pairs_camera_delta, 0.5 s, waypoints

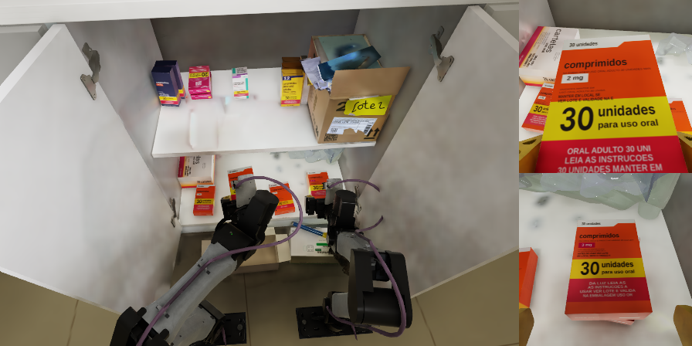R 224 83 962, -6 -40 91, 100 -7 3, 94. L -42 67 807, -15 -42 89, 98 -17 8, 76. Camera 938, -1 -57 -82

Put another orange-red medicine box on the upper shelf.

R: position x=+0 y=+0 z=+0 rotation rx=-0.1 ry=+0.0 rz=+0.0 | L: position x=+4 y=-51 z=-109 rotation rx=-1.5 ry=+2.1 rz=+5.8 grip=-2
